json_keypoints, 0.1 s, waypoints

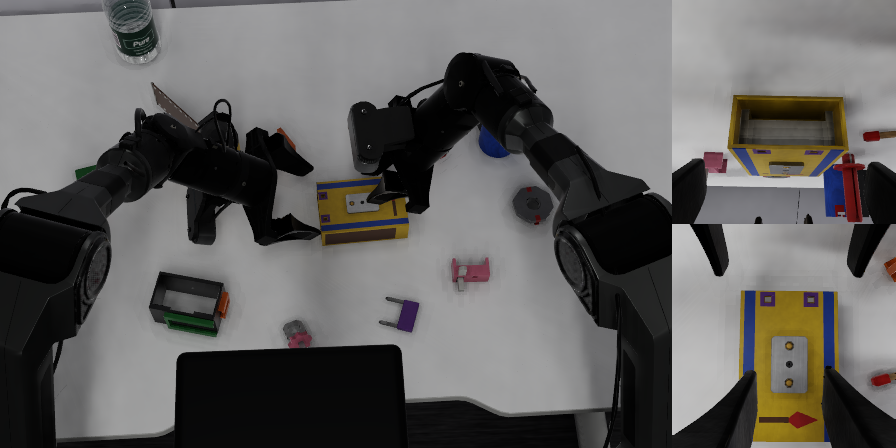R 385 -59 90, -3 48 -87, 100 7 0, 34. L 380 27 60, 4 -71 -70, 100 6 0, 82. Camera -193 17 1144, 45 -2 -89, -5 -100 0
{"right": {"points": [389.0, -117.0, 194.6, 358.1, -60.9, 89.6, 411.9, -57.1, 89.6]}, "left": {"points": [374.3, 112.3, 144.9, 430.4, 30.2, 60.6, 328.7, 24.4, 60.1]}}

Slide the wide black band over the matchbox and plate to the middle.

{"right": {"points": [388.2, -116.6, 194.7, 358.5, -60.6, 89.4, 411.4, -57.4, 89.5]}, "left": {"points": [373.4, 112.5, 144.6, 429.4, 30.1, 60.9, 328.7, 24.3, 60.0]}}
